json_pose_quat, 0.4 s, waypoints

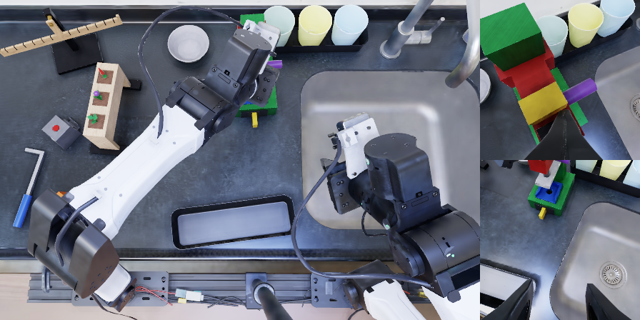R 217 -159 258, 57 24 -79, 38 -92 0, 43. L 413 -34 197, 63 -32 -71, -44 -90 2, 0. Camera 60 0 885, 24 0 -97, 1 -100 0
{"right": {"position": [0.217, -0.159, 0.258], "rotation": [0.065, -0.928, -0.183, -0.317], "gripper": 0.043}, "left": {"position": [0.413, -0.034, 0.197], "rotation": [0.096, 0.901, -0.202, 0.372], "gripper": 0.000}}

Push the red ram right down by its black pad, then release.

{"right": {"gripper": 0.044}, "left": {"position": [0.402, -0.026, 0.153], "rotation": [0.074, 0.920, -0.211, 0.322]}}
